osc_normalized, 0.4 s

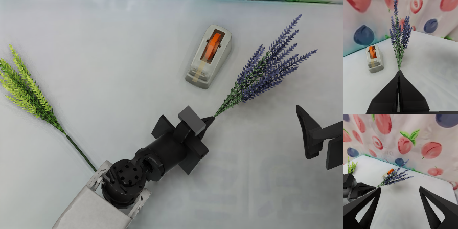R 404 -235 239, 87 28 -40, 31 -95 0, 89. L 434 -66 73, 57 -74 -36, -80 -60 -2, 1. Camera 156 20 1001, 30 -2 -95, -6 -100 0

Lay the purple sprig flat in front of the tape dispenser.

[0.000, 0.000, 0.000, 0.000, 0.000, 0.000, -0.98, -0.148, -0.182, -0.098, 0.121, 0.049, -0.512, 1.00]
